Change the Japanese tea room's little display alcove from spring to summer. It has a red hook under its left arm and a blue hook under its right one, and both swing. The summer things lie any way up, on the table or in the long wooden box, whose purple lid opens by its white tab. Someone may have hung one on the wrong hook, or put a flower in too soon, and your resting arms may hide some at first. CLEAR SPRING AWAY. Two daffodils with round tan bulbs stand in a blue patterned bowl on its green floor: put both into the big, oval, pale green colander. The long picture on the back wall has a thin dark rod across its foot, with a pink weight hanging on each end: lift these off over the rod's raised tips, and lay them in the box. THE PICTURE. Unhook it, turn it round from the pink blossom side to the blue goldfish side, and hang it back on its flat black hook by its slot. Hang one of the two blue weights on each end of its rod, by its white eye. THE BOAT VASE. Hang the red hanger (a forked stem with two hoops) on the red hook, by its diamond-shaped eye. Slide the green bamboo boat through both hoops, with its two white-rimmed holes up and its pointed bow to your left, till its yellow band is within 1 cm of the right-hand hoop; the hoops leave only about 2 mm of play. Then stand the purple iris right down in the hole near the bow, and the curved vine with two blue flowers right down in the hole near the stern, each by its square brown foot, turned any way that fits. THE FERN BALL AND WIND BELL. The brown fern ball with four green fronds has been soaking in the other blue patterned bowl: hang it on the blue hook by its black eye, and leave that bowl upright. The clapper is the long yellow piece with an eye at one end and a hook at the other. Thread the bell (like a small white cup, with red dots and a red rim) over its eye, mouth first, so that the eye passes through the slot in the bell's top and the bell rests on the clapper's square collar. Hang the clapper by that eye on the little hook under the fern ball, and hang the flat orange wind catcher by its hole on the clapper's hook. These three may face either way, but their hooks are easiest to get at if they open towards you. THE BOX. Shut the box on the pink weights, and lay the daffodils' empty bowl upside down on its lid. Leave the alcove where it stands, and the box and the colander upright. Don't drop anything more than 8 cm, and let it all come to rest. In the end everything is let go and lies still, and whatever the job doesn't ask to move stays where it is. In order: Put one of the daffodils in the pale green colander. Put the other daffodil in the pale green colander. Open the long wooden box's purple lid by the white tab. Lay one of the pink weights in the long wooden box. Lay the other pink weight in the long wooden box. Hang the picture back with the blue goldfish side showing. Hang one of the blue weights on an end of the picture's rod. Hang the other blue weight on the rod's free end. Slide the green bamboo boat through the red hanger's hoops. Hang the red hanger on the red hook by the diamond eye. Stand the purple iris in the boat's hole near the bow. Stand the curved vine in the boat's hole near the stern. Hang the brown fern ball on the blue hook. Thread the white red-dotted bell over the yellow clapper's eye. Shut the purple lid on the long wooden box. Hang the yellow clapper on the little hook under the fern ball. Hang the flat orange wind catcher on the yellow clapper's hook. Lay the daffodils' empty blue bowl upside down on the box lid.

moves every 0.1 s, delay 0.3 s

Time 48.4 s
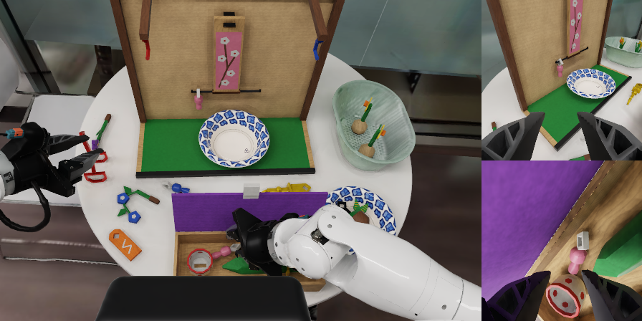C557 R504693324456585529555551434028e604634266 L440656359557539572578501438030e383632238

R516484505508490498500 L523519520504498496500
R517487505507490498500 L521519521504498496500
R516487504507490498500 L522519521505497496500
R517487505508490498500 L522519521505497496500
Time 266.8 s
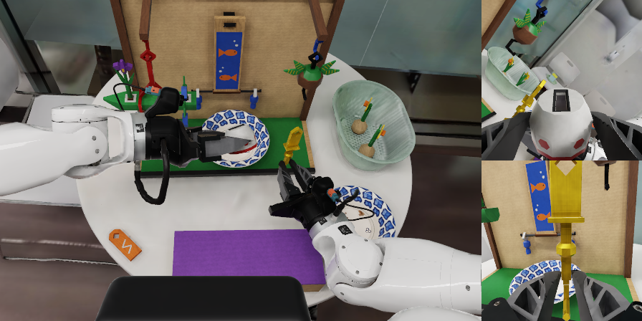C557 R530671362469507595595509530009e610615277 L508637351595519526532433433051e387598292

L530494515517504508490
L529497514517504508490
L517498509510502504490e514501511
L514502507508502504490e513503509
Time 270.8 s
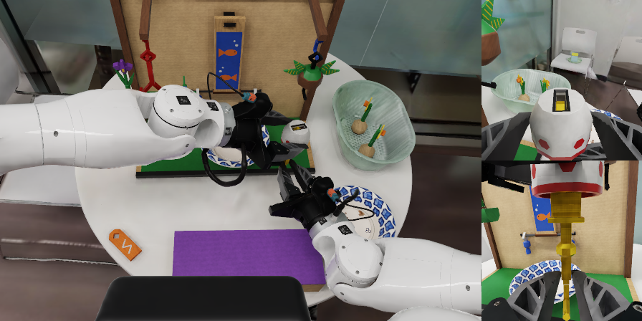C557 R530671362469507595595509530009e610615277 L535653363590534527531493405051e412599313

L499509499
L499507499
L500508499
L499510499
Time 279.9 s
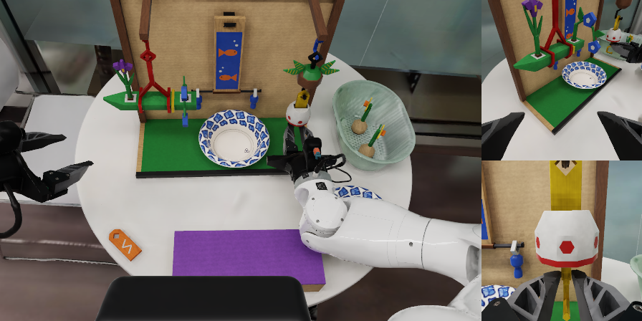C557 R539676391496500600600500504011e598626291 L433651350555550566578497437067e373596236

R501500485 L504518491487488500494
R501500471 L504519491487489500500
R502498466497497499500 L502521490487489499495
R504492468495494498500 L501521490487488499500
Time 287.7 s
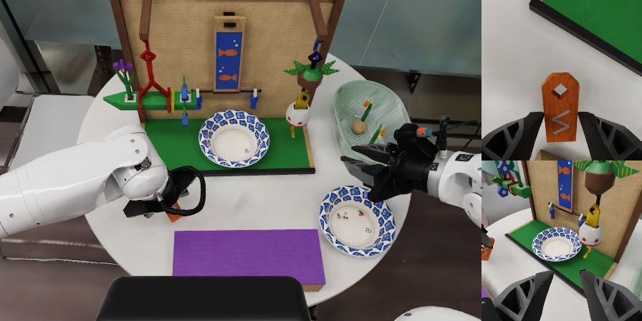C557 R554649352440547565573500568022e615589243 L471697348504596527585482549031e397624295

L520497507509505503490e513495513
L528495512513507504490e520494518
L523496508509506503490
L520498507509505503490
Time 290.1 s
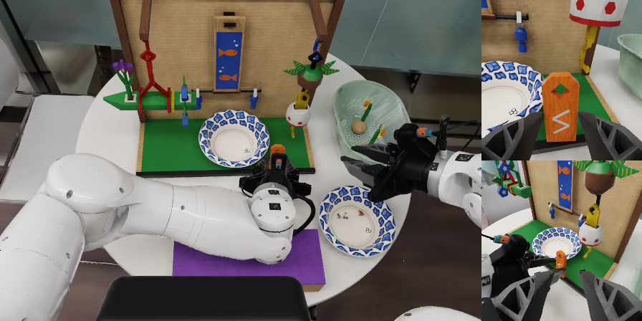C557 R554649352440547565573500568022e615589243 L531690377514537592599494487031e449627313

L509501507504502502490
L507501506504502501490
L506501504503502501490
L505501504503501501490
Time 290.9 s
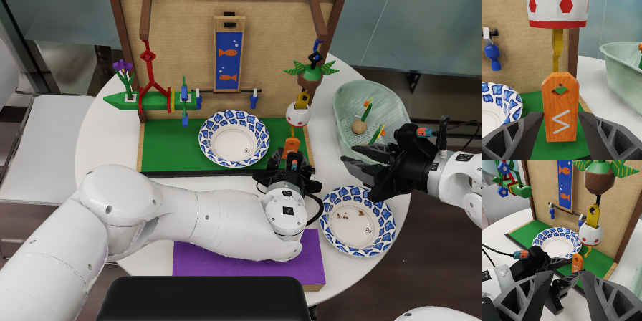C557 R554649352440547565573500568022e615589243 L538691382518527595598500481031e458629310

hold
hold
hold
hold
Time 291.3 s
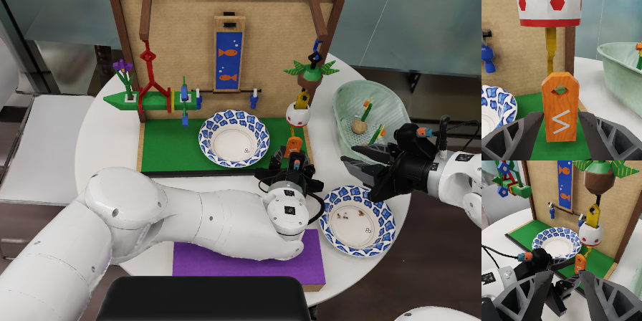C557 R554649352440547565573500568022e615589243 L539691383519527595598501480031e459629310

hold
L499500503
L498501505501501501490
L497501506500501501490
L497501506500502500490
L497500508
L498499509
L498499510499499500490
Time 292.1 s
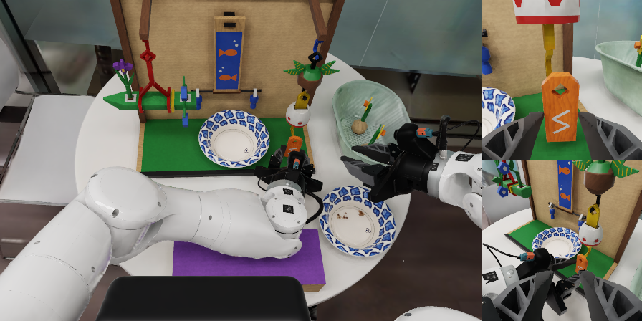C557 R554649352440547565573500568022e615589243 L539692384521527594597501477031e459629310

L499499510
L500498506
L500499506
L500499507499500499490
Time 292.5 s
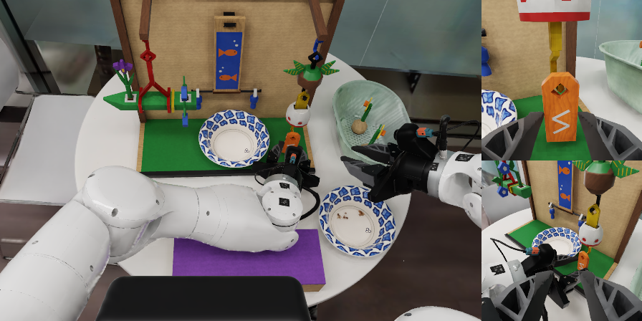C557 R554649352440547565573500568022e615589243 L538692388521527594597501477031e459629310

L499499506
L498502503
L498505502
L499504501
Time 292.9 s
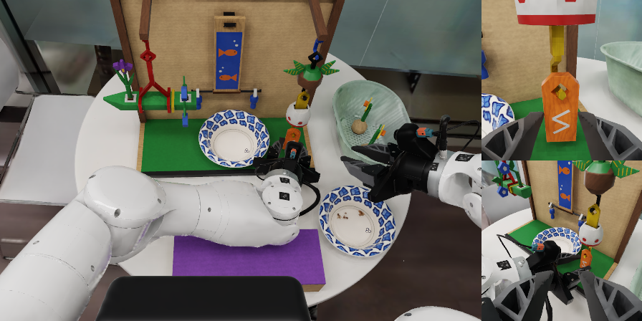C557 R554649352440547565573500568022e615589243 L539692390522528594597501477031e459629310

Le500505497
Le499505498
hold
hold
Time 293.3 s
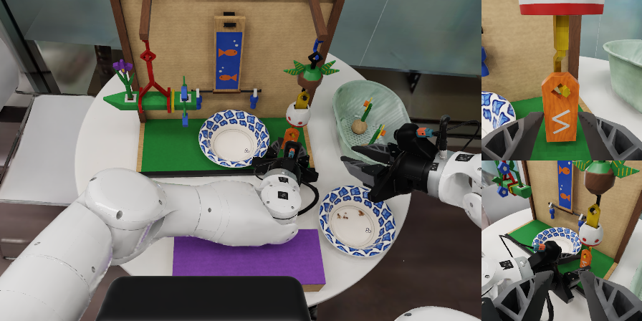C557 R554649352440547565573500568022e615589243 L539693390522527594597501477031e459630309

hold
R494508504497505506500 L499500501500499500516
R488516509493510511500 L499500500500499500516
R484521508491510512500 L500500500500500500513
R485520508492510512500
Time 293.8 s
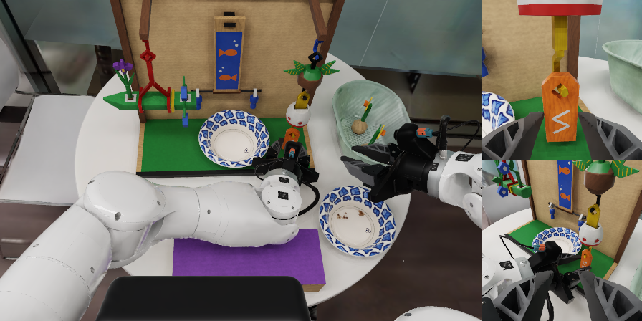C557 R554650354441546567576503565022e615590245 L538693390521528594597501478032e459631309

R486520509493511512500 L495495486
R487520509492511511500 L489490473
R491513505495506507500 L494493479
R493510504496505505500 L488492487499504500500
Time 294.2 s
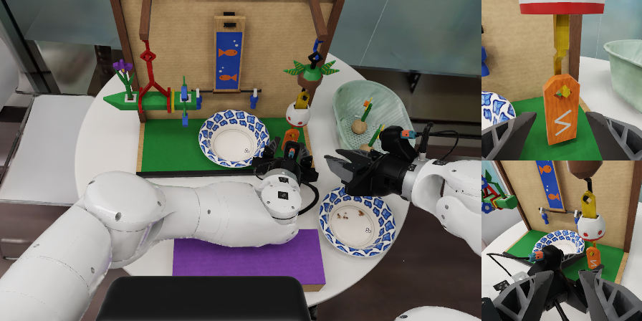C557 R548658357444544571583525550022e616593250 L537693389520528594598501479045e457630310

R494512506495507507500 L474488491499504500500
R491514506495507508500 L467486491498504501500
R495510504497504504500 L482491492499503501500
R494509503497504504500 L481491493499503500500e472495500
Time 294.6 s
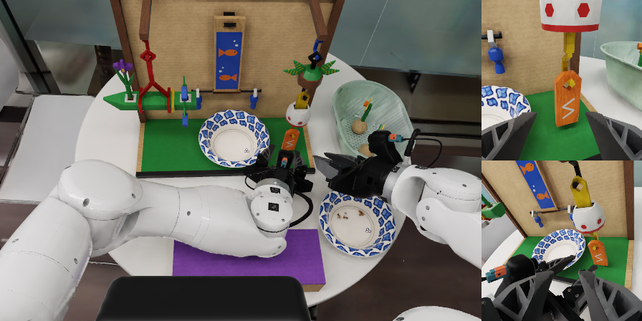C557 R544663360447543573584538539022e616596255 L530689382523528593597501475045e447627312

R494511506496507507500 L475489490498504500500e462493499
R491514506495507508500 L467487491498504501500
R495510504496505505500 L483490493499503500500
R495510504496505505505 L481491493499503500500
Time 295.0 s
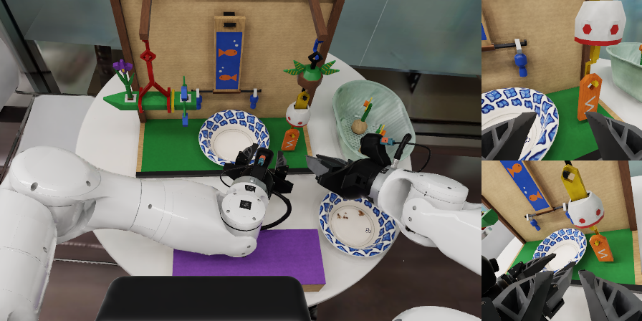C557 R541667362449543575583547530022e616599260 L519685379527531591596501471045e433623314

R494512506496507506505 L475489489498504500500
R491514506495507507500 L467487491499504501500
R494509503497504505500 L482491492499503501500
R495509504497504505500 L480492493499503501500
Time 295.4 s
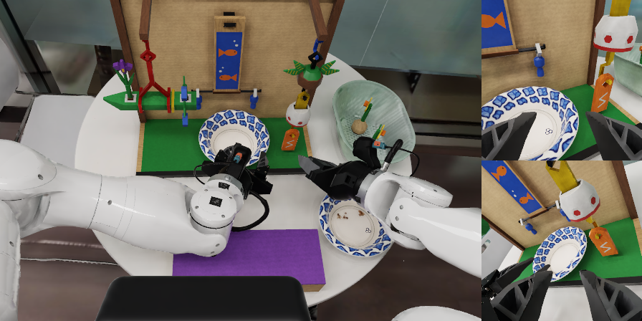C557 R538671364452543577581555519026e615602264 L509680376532533589594501466045e420618312

R494512506495507507500 L474488490498504500500e466489485
R491514506495508507500 L466487491498504501500e460487479
R494510503497504504500 L482490493
R494510503496504505500 L481490494500502500500
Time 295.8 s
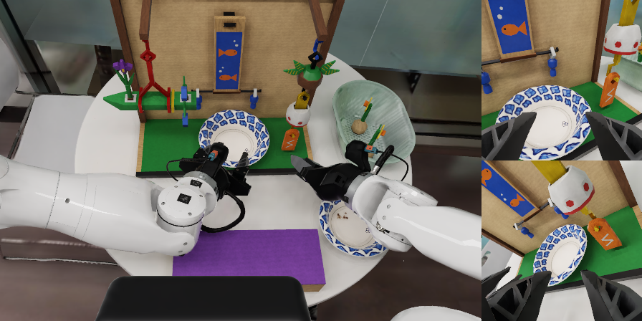C557 R535675366455544578577564509027e614605268 L499677372536535586592502461045e408612308

R494512506495507507500 L475489490499504501500
R491513506495507508500 L467487491498504501500
R495509504497505504500 L480491494
R495508505497505504500 L480491494499502501500
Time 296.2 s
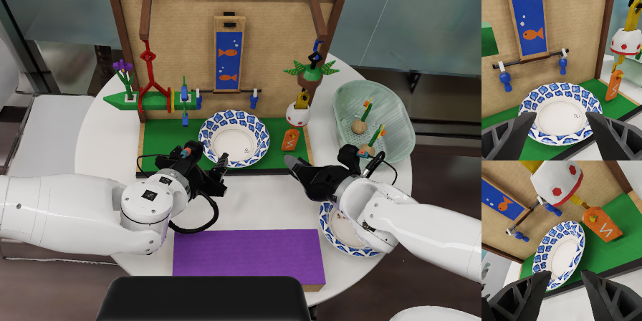C557 R532679367458545579571570498027e613609272 L489672369540537584590502456045e396607300

R493511506496507507500 L475489490498504501500
R491513507495507508500 L467486491499503500500
R494509504497504505500 L480491494
R494507505498505504500e495513503 L480492494499502501500
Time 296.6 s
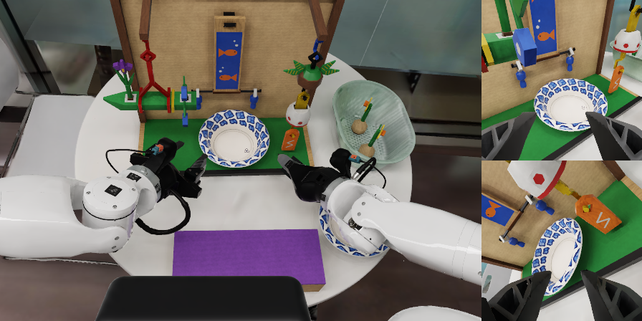C557 R530683369461546580564576487027e611613276 L479668365544539581588501452045e386602290

R493511506496507506500e493516504 L474488490498504501500
R491513506495507508500 L467486491499503501500e480496453
R496508505497505505500 L481491494
R495508505497505505500 L480490495499502500500
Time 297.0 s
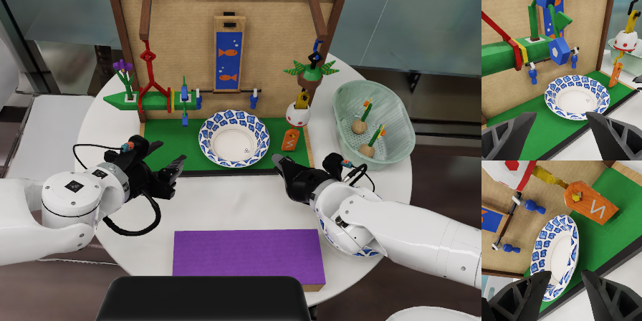C557 R526687371463548580556580478027e608617278 L469664362547541578585501448045e378598277

R493511507496507507500 L474487491498504500500
R491513507495507508500 L466484494499503500500
R495508505497505505500 L481489496
R499503502 L479490497500501501500
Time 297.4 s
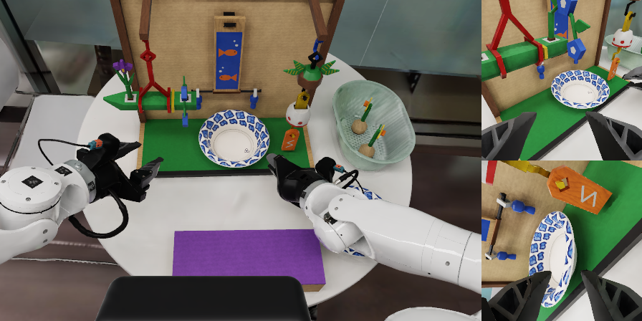C557 R524691373466550580546583468027e606622281 L459660358551543575583501444045e374597263

L473488492499504501500
L469485494500503500500
L478489498
L483492498500501501500
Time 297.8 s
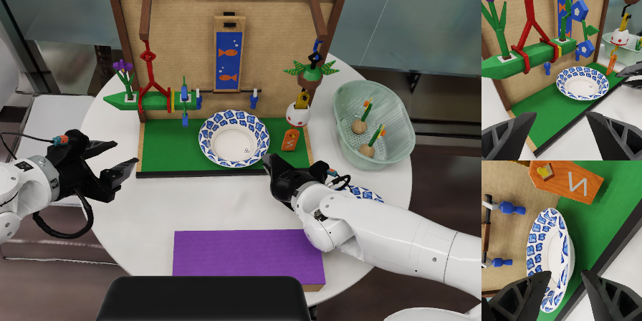C557 R522693374467550580541584464027e604625282 L449656354554545571579500439045e372597250

L484492496499502501500
L483492498500501500500
L486493498500501500500
L489495498
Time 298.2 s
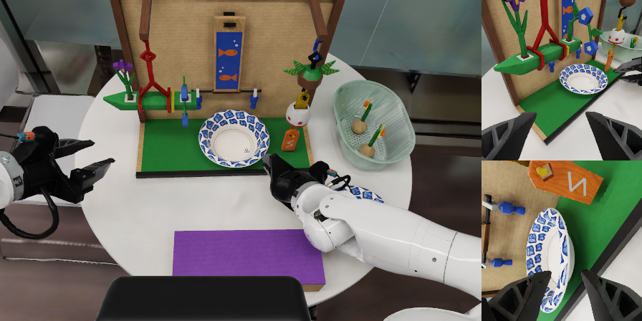C557 R522693374467550580541584464027e604625282 L441652352556546569577500437045e372598241

L491495500
L493496499500501500500
L494496499
L494496500
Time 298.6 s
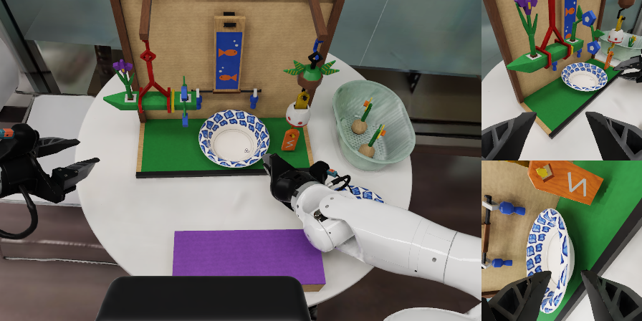C557 R522693374467550580541584464027e604625282 L436651351557547568577500436045e373598237

L494497500500501500500
L494497500
L496498500
hold
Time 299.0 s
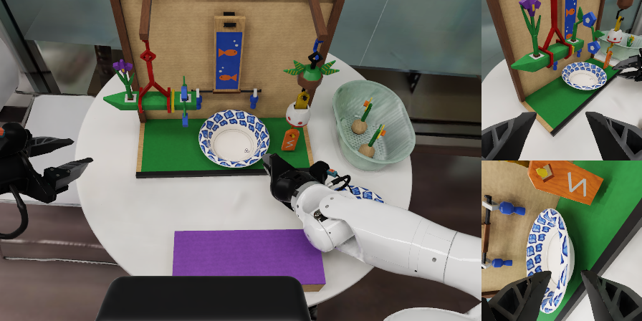C557 R522693374467550580541584464027e604625282 L434650350558547566575499434045e373598236

hold
hold
hold
R497504509
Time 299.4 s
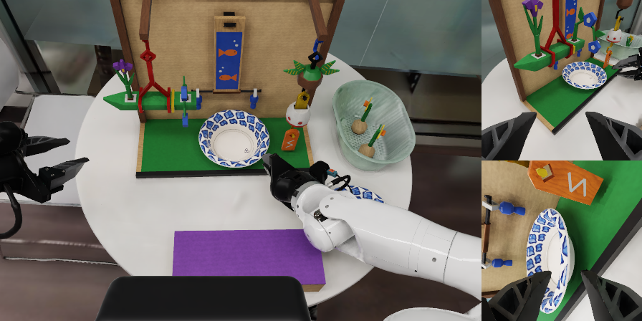C557 R522693374467550580541584464027e603626283 L433649350558547567576499434045e373598235

R494508516
R494508516
R496506512
R497504510
R497503509
R497503507
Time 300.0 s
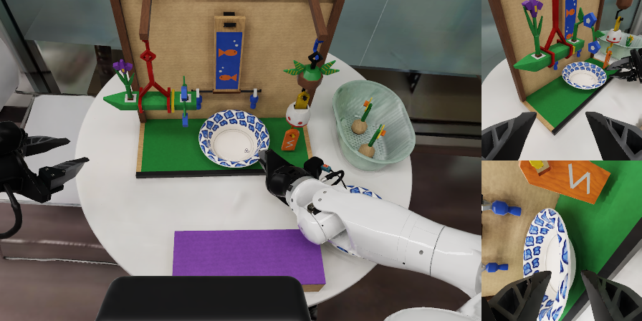C557 R520697380468550580541584464027e600628286 L433649350558547567575500434045e373598235

R497503506
R497502506
R498502506
R498502506
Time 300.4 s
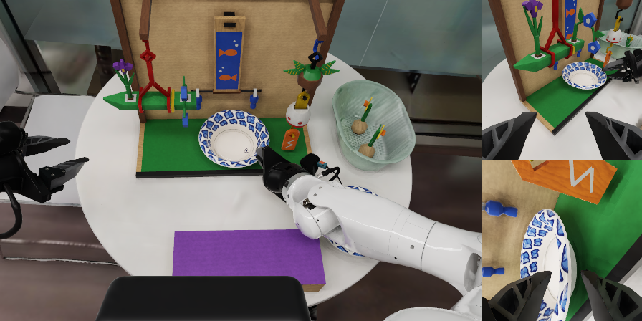C557 R519699382468550580541584464027e598630288 L433649350558547567575500434045e373598235

R498501504
R499499502501499501474
R500499501501499501474
R501500500500500500488
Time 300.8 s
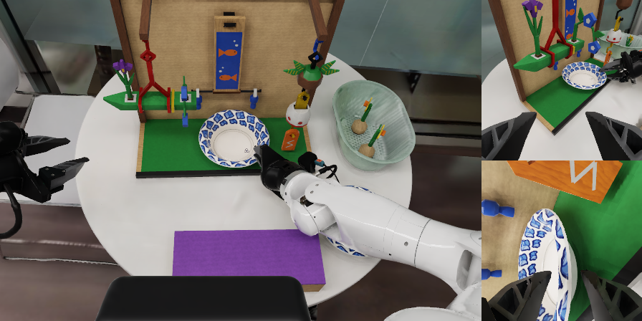C557 R518700384468550580541584464027e597631289 L433649350558547567575500434045e373598235

hold
hold
hold
hold
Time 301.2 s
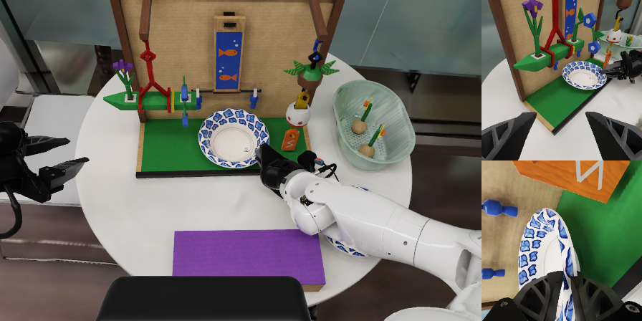C557 R518699385467549580540585465003e597630288 L433649350558547567575500434045e373598235

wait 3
R500491493
R500482486
R498479478503498497499
R498481473506496494499
R498486475508494491499
R499488480511493488499
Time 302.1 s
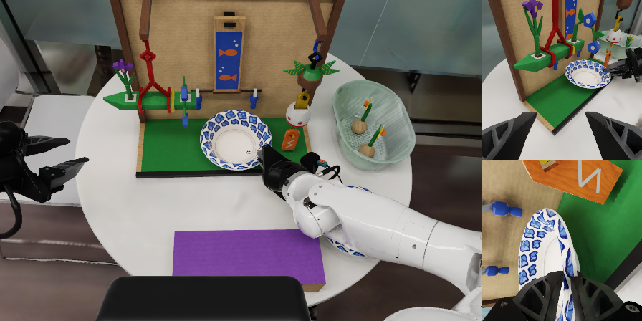C557 R519694380468549581543584466003e600628286 L433649350558547567575500434045e373598235

R500488482512493487499
R499489482511493487499
R499489484511493487499
R499489484511493487499
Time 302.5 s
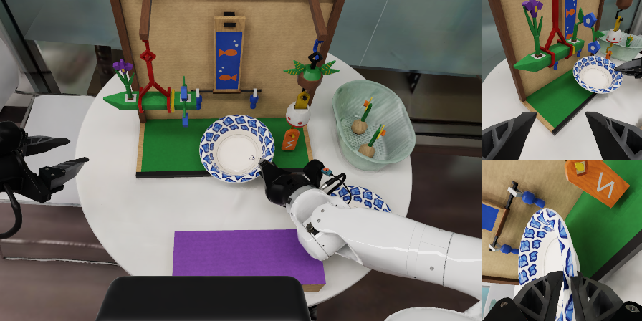C557 R520689371469542585559579483003e604623283 L433649350558547567575500434045e373598235

R499490484511494487499e504498492
R498490485512494487499e503500492
R498491485512494487499
R498492485511494487499
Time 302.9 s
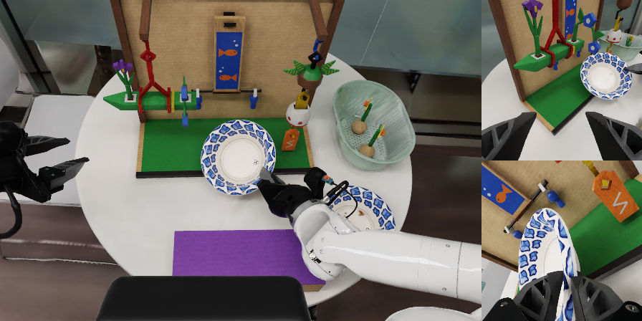C557 R521685364468533589575566502002e606621280 L433649350558547567575500434045e373598235

R497492485511494487499
R497491486511494487499
R498492486511494487499
R498492486511494486499
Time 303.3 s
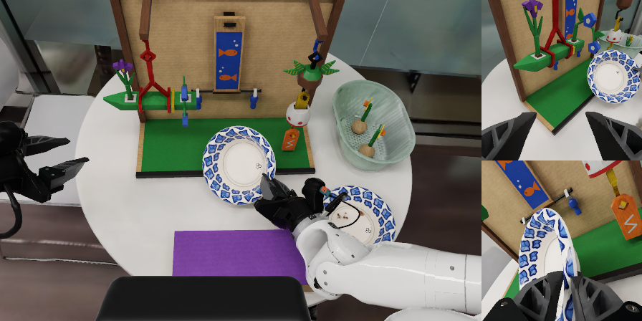C557 R521681358466523591586548519002e608620278 L433649350558547567575500434045e373598235

R497493486511494486499
R497493486511494486499
R497494486510494486499
R497494486510494486499
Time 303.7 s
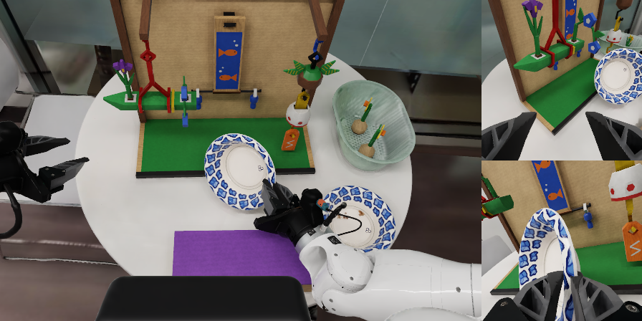C557 R520677353463514592591525533002e609619276 L433649350558547567575500434045e373598235

R497494486511494486499
R498494485511495486499e503500490
R498495485510495486499e503499489
R498494486510495486499
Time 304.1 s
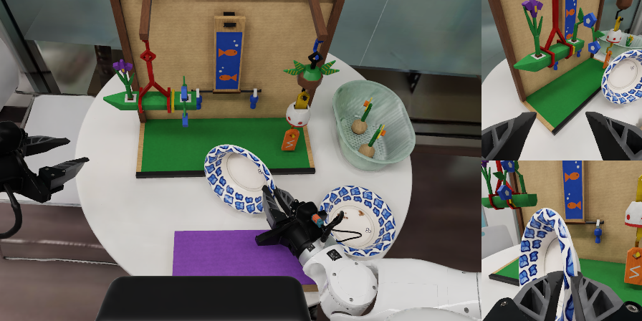C557 R520674348458507590590499543002e610617274 L433649350558547567575500434045e373598235

R498493486511494486499
R498494484511494486499
R499495484510495486499
R498494484510494486499
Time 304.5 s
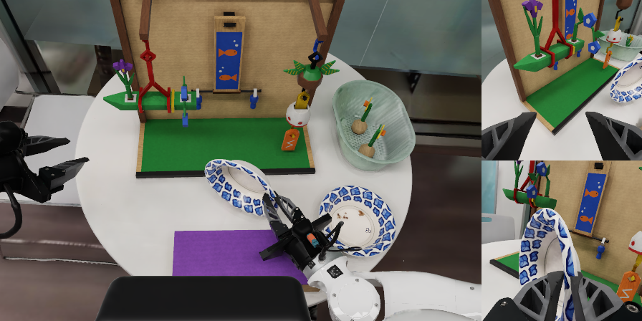C557 R520672342453502588585476547002e611616270 L433649350558547567575500434045e373598235

R499494483510494485499
R499495482510495485499
R499494481510494486499
R500494481510494486499
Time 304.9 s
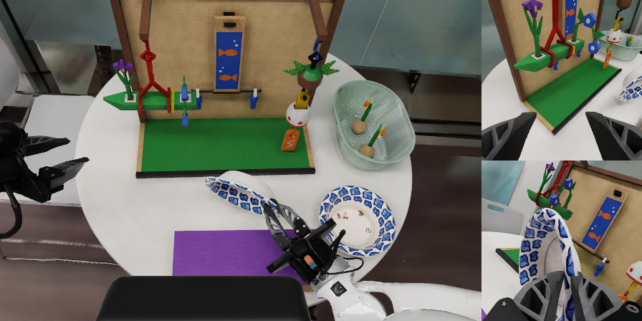C557 R520669335444498583571448547002e613613267 L433649350558547567575500434045e373598235

R501495480510494485499
R500494478509494485499
R501494477509494485499
R501494476509494486499
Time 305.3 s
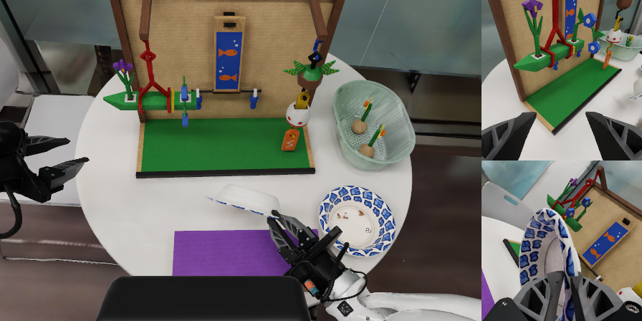C557 R520666327437497578554427541002e615608263 L433649350558547567575500434045e373598235

R502496476509494486499
R502497477508494488499
R502499483505496491499
R501506492502498495499
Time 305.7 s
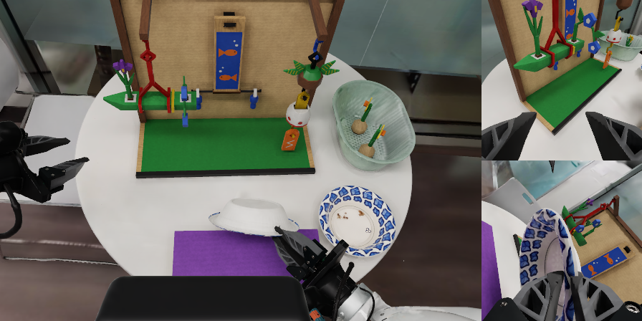C557 R521663319431500572536413534002e616602258 L433649350558547567575500434045e373598235

R500510497
R500512499
R499511499
R499509499
